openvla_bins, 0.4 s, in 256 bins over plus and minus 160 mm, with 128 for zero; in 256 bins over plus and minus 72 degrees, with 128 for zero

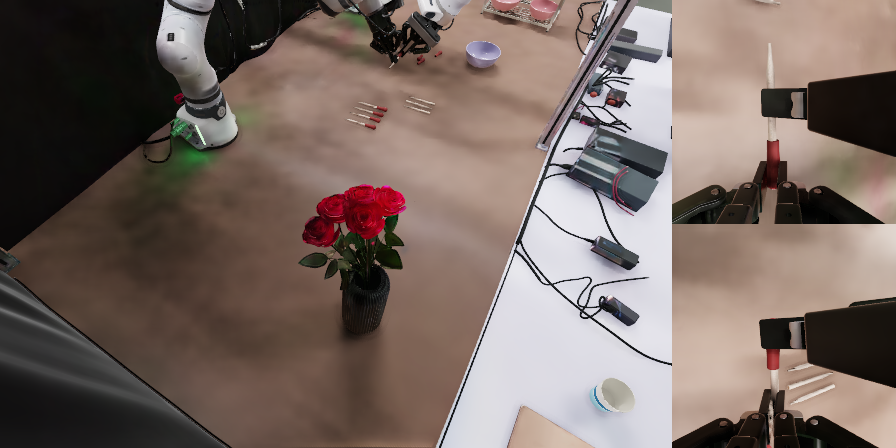R 208 -593 1310, 46 70 54, 73 5 -68, 5. L 246 -632 1338, -50 30 81, -72 -66 -20, 12. Camera 869, 0 -56 -83

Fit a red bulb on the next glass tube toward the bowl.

128 128 128 128 128 128 0 136 118 134 128 128 128 104
